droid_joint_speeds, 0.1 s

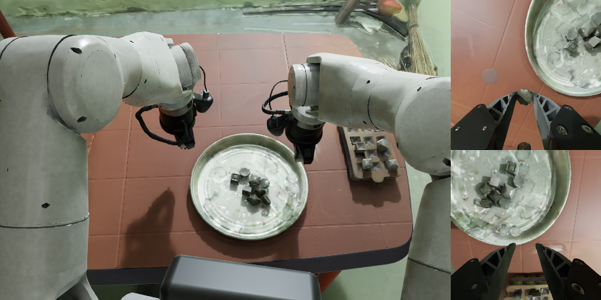R joints -152 84 116 -75 68 16 47, 488 -108 83, 2 -1 -100, 99 17 2, 39. L joints 146 86 -99 -80 -111 31 -34, 477 179 86, 0 0 -100, -83 -56 0, 25. Camera 5 2 856, 51 7 -85, 14 -99 0

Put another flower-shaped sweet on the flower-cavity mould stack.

[-0.07, 0.45, 0.35, 0.02, 0.32, 0.49, -0.13, 0.52, -0.04, -0.42, 0.42, 0.02, 0.66, -0.64, -0.27, 1.00]
